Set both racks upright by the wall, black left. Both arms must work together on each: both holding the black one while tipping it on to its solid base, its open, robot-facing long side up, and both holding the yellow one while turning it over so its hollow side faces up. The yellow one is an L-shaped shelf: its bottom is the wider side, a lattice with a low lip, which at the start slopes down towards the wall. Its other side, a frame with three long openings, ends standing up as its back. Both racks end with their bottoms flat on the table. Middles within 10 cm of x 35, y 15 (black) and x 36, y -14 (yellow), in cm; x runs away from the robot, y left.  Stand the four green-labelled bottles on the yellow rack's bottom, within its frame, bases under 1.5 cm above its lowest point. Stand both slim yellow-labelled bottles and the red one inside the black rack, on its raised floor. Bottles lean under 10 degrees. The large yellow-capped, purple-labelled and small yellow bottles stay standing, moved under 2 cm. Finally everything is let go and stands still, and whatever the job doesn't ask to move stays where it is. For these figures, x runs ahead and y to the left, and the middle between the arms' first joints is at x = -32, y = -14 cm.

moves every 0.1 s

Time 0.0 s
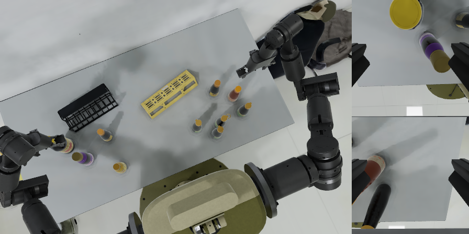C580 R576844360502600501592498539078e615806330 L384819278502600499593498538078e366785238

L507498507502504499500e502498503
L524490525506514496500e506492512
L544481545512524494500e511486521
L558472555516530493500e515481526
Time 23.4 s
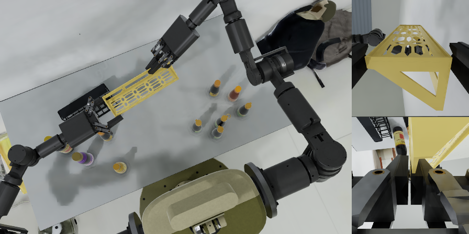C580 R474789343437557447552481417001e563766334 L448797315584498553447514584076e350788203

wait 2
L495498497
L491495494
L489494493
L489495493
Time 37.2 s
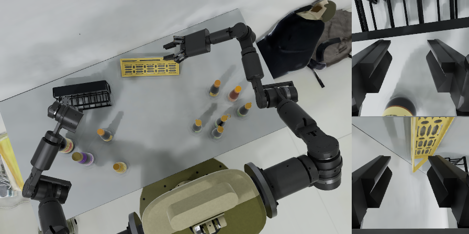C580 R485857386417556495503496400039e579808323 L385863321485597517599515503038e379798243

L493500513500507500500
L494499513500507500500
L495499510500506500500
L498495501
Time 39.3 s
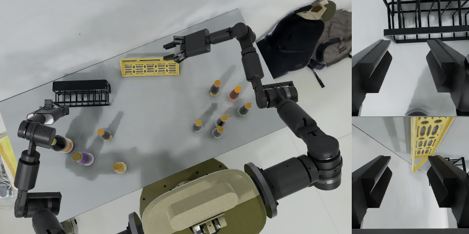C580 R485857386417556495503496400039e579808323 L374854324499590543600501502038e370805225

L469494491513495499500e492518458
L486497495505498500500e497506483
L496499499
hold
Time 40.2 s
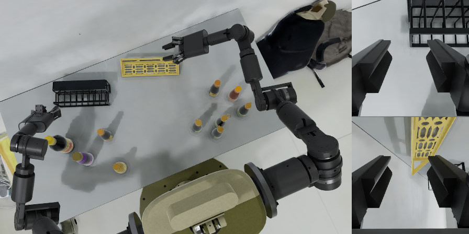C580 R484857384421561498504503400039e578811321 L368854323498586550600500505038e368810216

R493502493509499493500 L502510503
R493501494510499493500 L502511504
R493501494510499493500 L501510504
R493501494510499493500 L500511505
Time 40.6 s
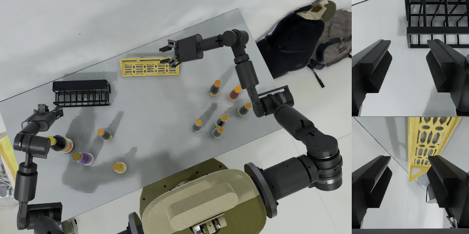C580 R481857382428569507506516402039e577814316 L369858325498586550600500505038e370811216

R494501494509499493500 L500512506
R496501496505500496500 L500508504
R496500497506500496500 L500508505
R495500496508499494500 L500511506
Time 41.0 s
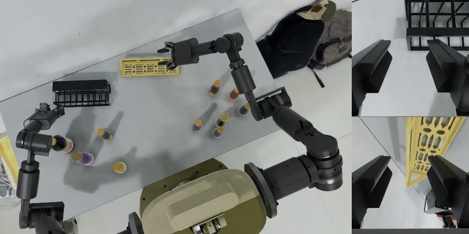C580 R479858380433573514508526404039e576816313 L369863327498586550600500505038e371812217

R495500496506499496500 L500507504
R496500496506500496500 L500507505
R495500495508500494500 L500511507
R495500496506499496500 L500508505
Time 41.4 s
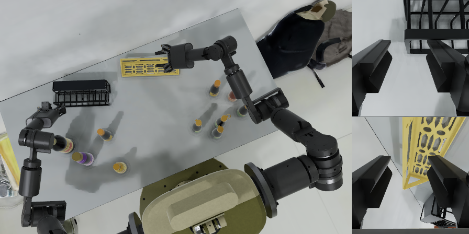C580 R477858378438576520511534407039e574816311 L369867329498587550600500505038e373813218

R496500497506499496500 L500507504
R495500496508499495500 L500510506
R495500496505499496500 L500508504
R496500497506500495500 L500505504
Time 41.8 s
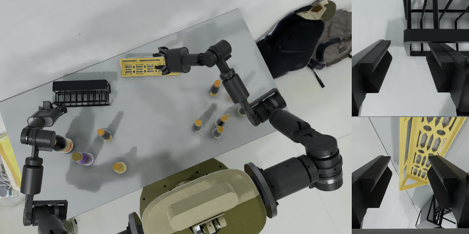C580 R476859377444578527514541410039e572817309 L369870330498587550600500505038e374813219

R494500495509500494500 L499504505
R492499494510499493500 L500502503
R493500495509499493500
R496499497505499496500
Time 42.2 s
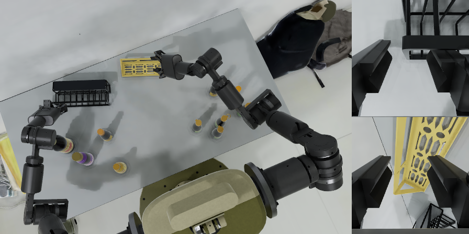C580 R473859374451580535520550415039e569817306 L369871331498587550600500505038e374813220

L500500500500500500462
L500500500500500500462
L500500500500500500474
L500500500500500500494
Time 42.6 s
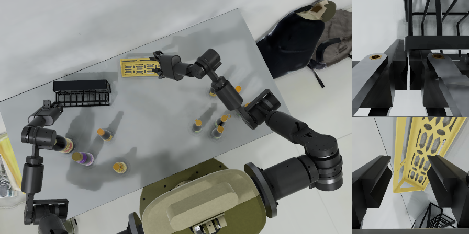C580 R473859374451579536520550416039e569817306 L368871331498587550600500505002e374813220

hold
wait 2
R500495500 L500494500
R500490500 L500488500
R500488500 L500485500
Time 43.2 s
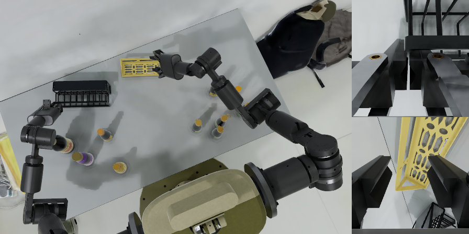C580 R473856374451579536520551416039e568816307 L369869331497587549600501504002e373812221

R500488500e503496508 L500485501
R500488500e503495509 L500485501
R500488500 L500486501
R500493500 L499492501
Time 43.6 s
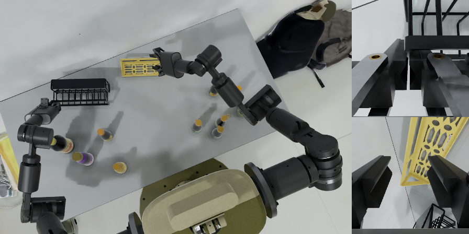C580 R473851375451579537520551416039e569814309 L368863331497587549600501504002e372810222

L500497500
hold
hold
hold
hold
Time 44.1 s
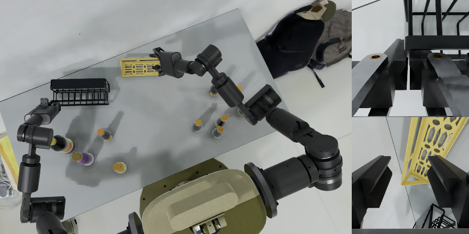C580 R473851375451579537520551416039e568814309 L369863331497587549600501504002e373810223

L519486504500498495499e502497509
L560456506498496485499e508490526
L588433502497497481499e512483538
L572443496498500486499e510485530
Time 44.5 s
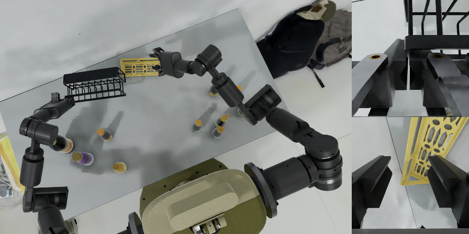C580 R473851375451579536520551416039e568814309 L394844332513587547598481509002e375806231

L530475497499501495499e505493513
L505495499
hold
hold
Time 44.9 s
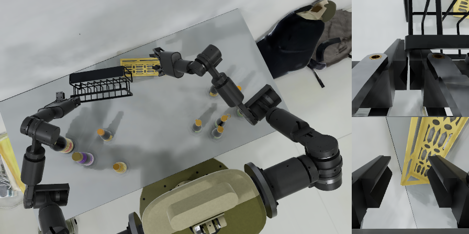C580 R473851375451579536520551416039e569814309 L398841330515588545597478510002e376805234

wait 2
R500501502503500500500e502503498
R502501506509500499500e508506497
R504500510516500497500e514510497
R502497508522498497500e520513496
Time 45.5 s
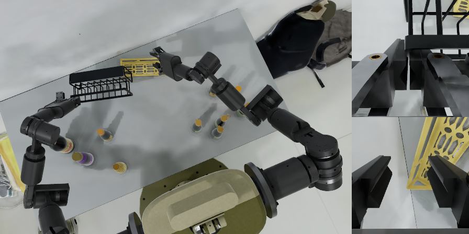C580 R473850377453573550521564426039e573817308 L398841330515588545597478510002e376805234

R495490498527495499500e525516494
R488485482529490501500e530517493
R481481462529485503500e533517492
R477480442526482506500e534515492
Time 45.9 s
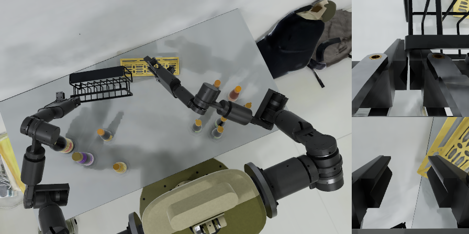C580 R467842367441546566527589463039e585823305 L398841330515588545597478510002e376805234

R476480424521479508500e533513492
R481483414517478508500e531510493
R488486416512480507500e526507494
R493490431508484506500e520505496
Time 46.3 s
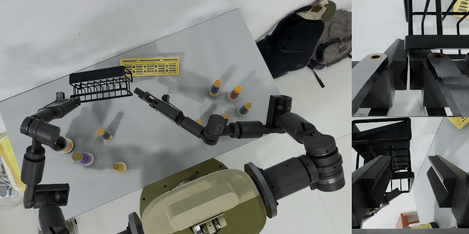C580 R459835333419524554523597492039e596828303 L398841330515588545597478510002e376805234

R497494457504490504500e512503497
R500499484502496501500e505501499
R501500498
hold
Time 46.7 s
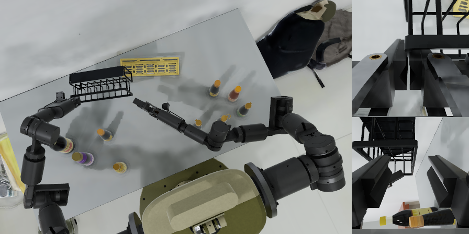C580 R459834326416521549522598496039e599828302 L398841330515588545597478510002e376805234

hold
hold
R494502502
R489504504
R488505505
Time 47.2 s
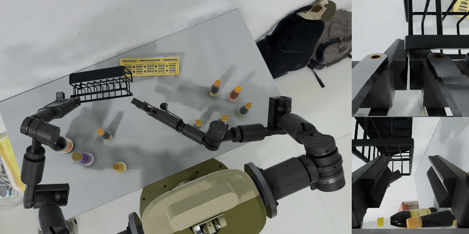C580 R456836326416522549522597495039e597828302 L398841330515588545597478510002e376805234

R488504505
R488504505
R492502503
R493502503
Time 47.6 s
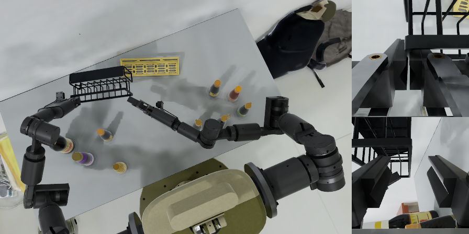C580 R452838328416522549522597495039e594828301 L398841330515588545597478510002e376805234

R491503504499500500500
R491503504
R492503503
R492503503
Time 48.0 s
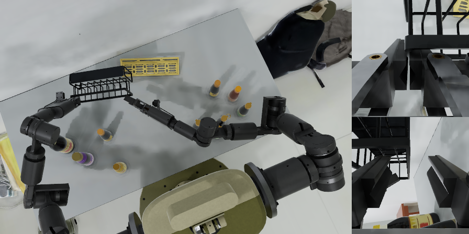C580 R448840330416522549522597495039e591827301 L398841330515588545597478510002e376805234

R493502503
R494502503
R494502502
R496501501
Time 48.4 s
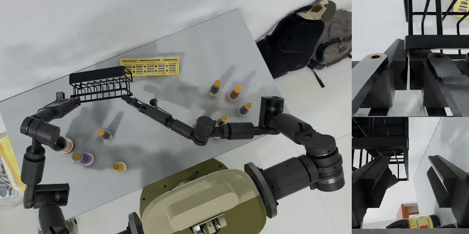C580 R446840331416522549522597494039e589827301 L398841330515588545597478510002e376805234

R497500501
R496500502
R496501503
R496501502
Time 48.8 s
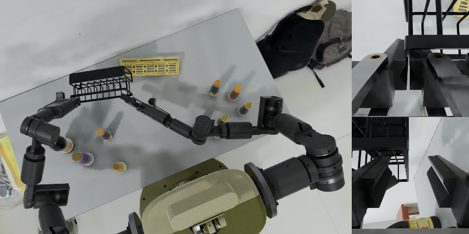C580 R445841332416522549522597494039e588826301 L398841330515588545597478510002e376805234

R497500502
R497500501
R497500501
R497500501
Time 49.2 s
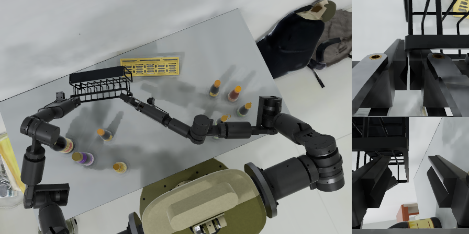C580 R444841332416522549522597495039e587826301 L398841330515588545597478510002e376805234

R498500502
R498501501
R498500501
R498500501
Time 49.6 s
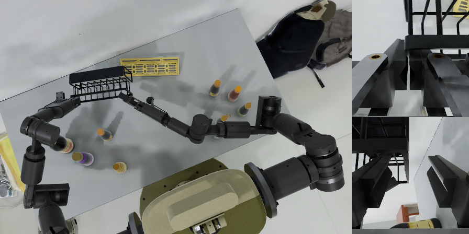C580 R443841333416522549522597495039e586826301 L398841330515588545597478510002e376805234

R498500501
R497501501
R497500501
R498500501
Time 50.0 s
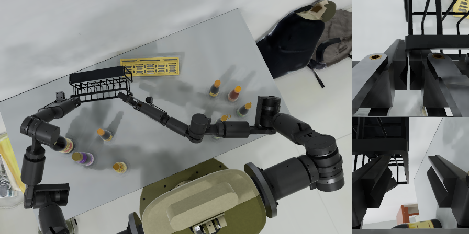C580 R442841333416522549522597495039e585826301 L398841330515588545597478510002e376805234

R498500501
hold
R499500500500500501461
R499500500500500501461
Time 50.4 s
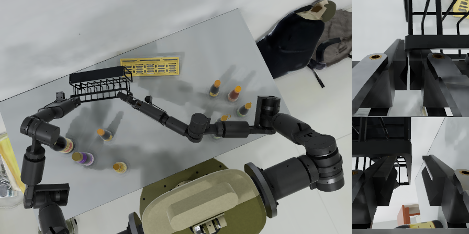C580 R441841334415521549521598495017e585826301 L398841330515588545597478510002e376805234

R500500500500500500474
R500500500500500500494
hold
hold
hold
hold
hold
hold
hold
L500500500500500500508
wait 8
R496504500492502500499 L496502503498500501500
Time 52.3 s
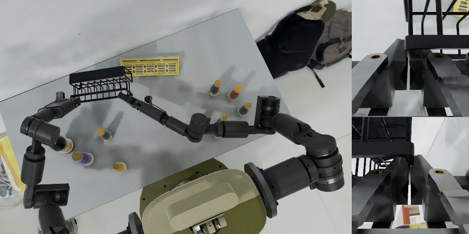C580 R441842334416523549521597491002e583825301 L397842331515588544597479510002e376804235

R492508500484503501499 L491505506497500502500
R490508499482503501499 L490504507497500502500
R489507499482503501499 L490504507497501503500
R489507499482503501499 L490505507497501503500
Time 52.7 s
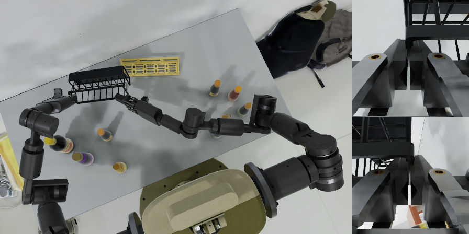C580 R437845333417533545519592467002e579823302 L393844333512591540598483510002e376801238

R490507499483502501499 L490505507497501503500
R490506499483502501499 L490505507497501503500
R489506500482503501499 L490505507497501503500
R489505500482503501499 L490505508497501503500
